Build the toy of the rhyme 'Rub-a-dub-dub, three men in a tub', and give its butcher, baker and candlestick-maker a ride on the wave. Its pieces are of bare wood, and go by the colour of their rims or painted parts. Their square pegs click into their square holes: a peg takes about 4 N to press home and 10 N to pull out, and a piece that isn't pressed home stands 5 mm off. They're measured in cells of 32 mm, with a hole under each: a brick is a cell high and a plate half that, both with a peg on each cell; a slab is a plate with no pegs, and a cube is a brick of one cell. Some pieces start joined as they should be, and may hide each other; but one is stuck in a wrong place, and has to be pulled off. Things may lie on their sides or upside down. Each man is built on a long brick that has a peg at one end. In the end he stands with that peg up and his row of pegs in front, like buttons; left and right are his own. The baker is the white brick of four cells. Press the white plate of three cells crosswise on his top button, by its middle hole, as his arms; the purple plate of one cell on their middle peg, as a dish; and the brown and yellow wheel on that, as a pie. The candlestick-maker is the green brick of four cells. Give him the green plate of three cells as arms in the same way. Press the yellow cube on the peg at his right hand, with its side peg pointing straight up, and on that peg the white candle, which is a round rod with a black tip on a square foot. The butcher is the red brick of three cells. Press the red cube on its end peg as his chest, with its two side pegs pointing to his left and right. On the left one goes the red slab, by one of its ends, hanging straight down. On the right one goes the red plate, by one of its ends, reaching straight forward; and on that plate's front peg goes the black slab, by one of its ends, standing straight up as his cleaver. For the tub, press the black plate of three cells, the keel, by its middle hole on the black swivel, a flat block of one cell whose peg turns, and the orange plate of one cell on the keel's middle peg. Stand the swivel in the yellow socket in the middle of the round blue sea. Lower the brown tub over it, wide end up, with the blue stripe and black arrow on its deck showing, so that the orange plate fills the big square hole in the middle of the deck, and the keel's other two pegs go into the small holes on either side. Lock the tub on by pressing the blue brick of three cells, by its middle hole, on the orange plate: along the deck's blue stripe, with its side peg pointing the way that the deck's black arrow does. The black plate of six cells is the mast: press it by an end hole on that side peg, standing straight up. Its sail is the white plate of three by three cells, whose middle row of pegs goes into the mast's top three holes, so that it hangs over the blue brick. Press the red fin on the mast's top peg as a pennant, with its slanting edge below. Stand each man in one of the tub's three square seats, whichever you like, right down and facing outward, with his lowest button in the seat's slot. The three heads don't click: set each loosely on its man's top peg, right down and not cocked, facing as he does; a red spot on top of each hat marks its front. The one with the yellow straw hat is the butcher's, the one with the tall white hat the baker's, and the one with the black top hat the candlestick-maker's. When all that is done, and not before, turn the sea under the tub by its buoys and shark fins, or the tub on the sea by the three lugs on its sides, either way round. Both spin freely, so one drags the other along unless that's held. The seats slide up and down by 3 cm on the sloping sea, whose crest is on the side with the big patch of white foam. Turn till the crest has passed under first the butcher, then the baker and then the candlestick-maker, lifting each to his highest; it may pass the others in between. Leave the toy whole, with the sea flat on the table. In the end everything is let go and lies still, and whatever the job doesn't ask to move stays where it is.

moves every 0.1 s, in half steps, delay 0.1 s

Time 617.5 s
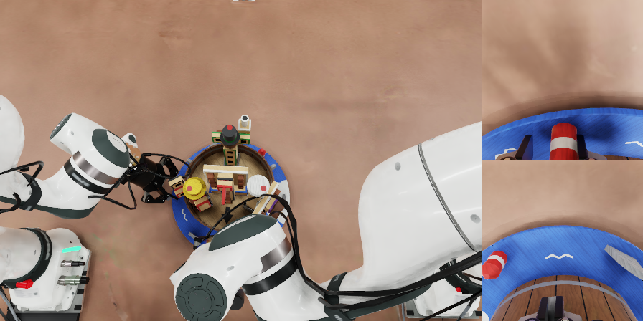C570 R487687264502596526401499514009e584559269 L452706299552583480536501593040e387548277

R474506495496510498491 L506490488
R474506495496510498491 L508490488
R474506495494510498491 L508490488
R476506494494508498491 L508490490
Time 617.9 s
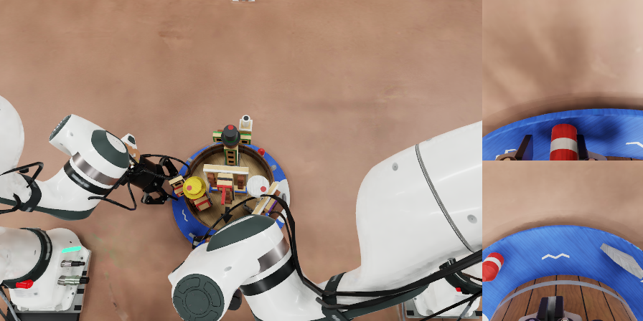C570 R487687264503596526401499515009e584560269 L452706298552583480535501594040e387548277

R476506494494508498491 L508490494
R478506494494506498491 L508490498
R478506494494506500491 L508492500
R478506494494506500491 L508494500
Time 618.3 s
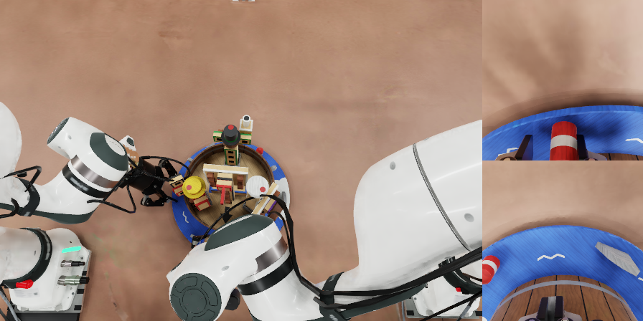C570 R486687264503596526401499516009e584560269 L452706297552583481534500594040e386548275

R478506494494506500491 L508496502
R478506494494506500491 L506498502
R480506494494506498491 L506500502
R480506494494504498491 L506500502
R480506494494504498491 L506500502
R480506494494504498491 L506500502
R480506494494504498491 L506500502
R480506494494504498491 L504500502
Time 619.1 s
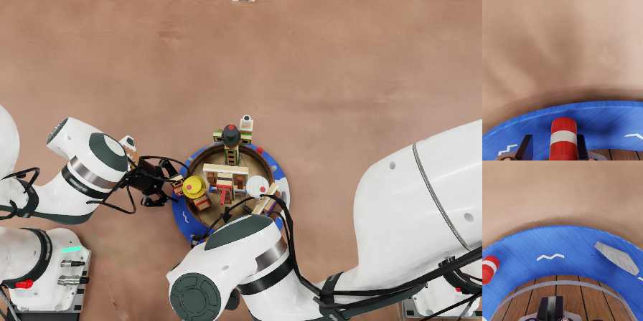C570 R486687264503596526401499517009e584560269 L452705297553583481535500594040e386548275

R480506494494504498491 L504500502
R480506494494504498491 L502500504
R480506494494504498491 L500502504
R480506494494504498491 L498502506
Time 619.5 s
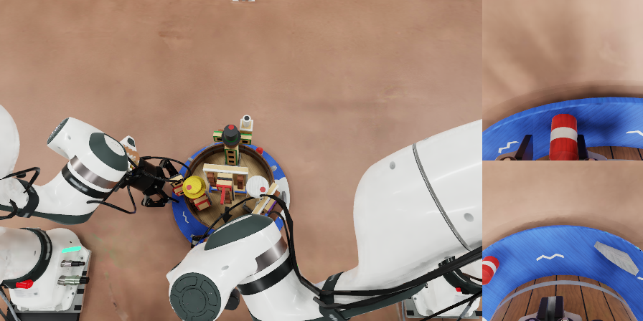C570 R486687264503596526401499517009e583560269 L453705296553582480535500594040e386548275

R480508494494504498491 L498502506
R480508494494504498491 L498502506
R480508494496504498491 L498502504
R480508492496504498491 L498502504
R480508492496504498491 L498504502
R480506492494504498491 L498504502
R482506492494504498491 L492496504
R482506492494504498491 L488488508
R482506492494504498491 L474464513
R482506492494504498491 L460440517
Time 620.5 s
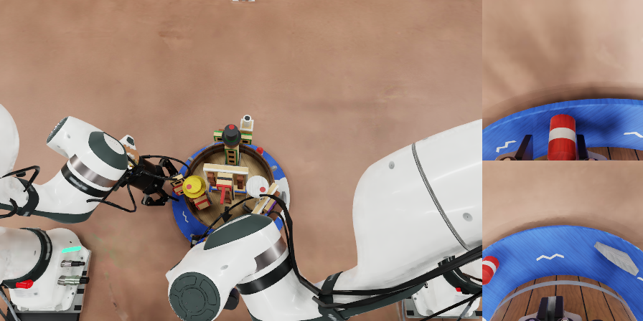C570 R486687264503596526401499517009e583560269 L453705298553582481533501594040e385547274

R482506492494504498491 L462424517502506500500
R482506492494504498491 L464416515502508500500
R482506492494504498491 L475428531504518500500
R482506492494504498491 L485442548502528500500
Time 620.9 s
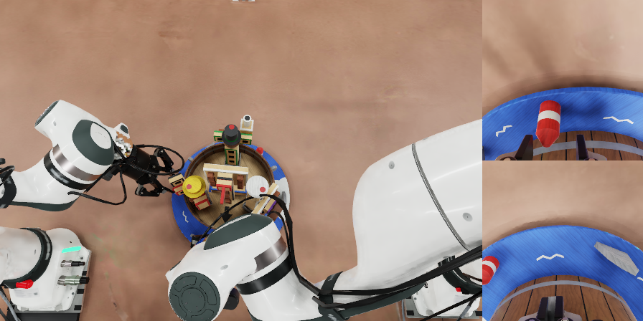C570 R486687264503596526402499517009e583560270 L450696303553582479535501594040e380545267

R482506492494504498491 L502474584502542500500
R482506492494504498491 L520500618500552500500
R482506492494504498491 L557512635498562498500
R482506492494504498491 L589526640494566498500
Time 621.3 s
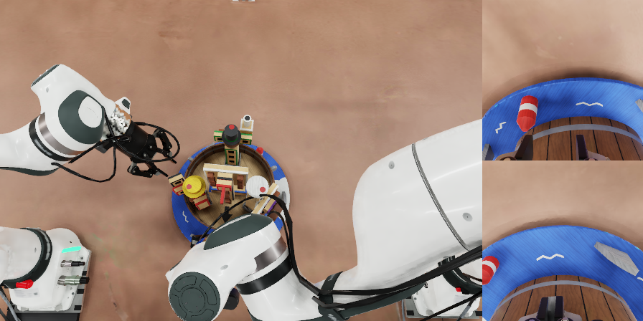C570 R486687264503596526402499517009e583560270 L449689314547584472554498584040e378545268

R482506492494504498491 L623534627492568500500
R482506492494504498491 L642540617492570500500
R482506492494504498491 L660538595492570500500
R482506492494504498491 L670534579492570500500
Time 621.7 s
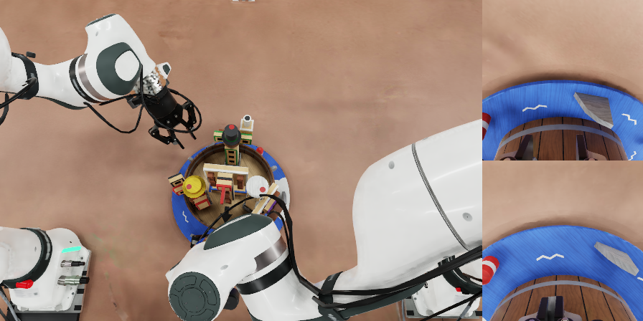C570 R486687264503596526402499517009e583560270 L463688333535584458579498561040e385553290

R482506492494504498491 L671530552494568502500
R482506492494504498491 L669526535496566502500
R482506492494504498491 L658528515498562502500
R482506492494504498491 L650528503498560502500
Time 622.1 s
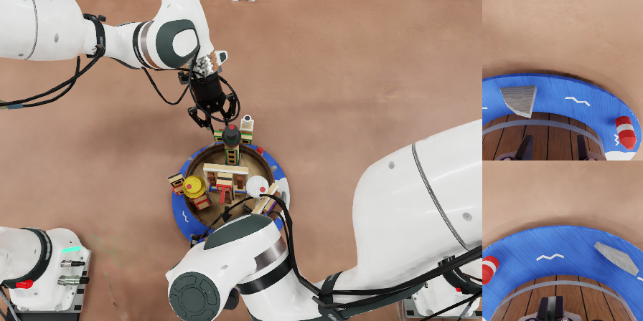C570 R486687264503596526402499517009e583560270 L487689339519583447595498531040e399569306

R482506492494504498491 L630534493498554504500
R482506492494504498491 L614538488498550502500
R482506492494504498491 L588534480498544502500
R482506492494504498491 L567526475498540500500
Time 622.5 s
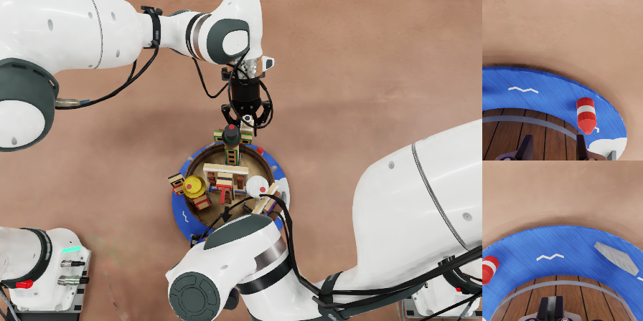C570 R486687264503596526402499517009e583560270 L505690336503583444600500506040e413585310

R482506492494504498491 L546524483498530500500
R482506492494504498491 L530522491500524498500
R482506492494504498491 L514520502500518498500
R482506492494504498491 L506520506500514496500
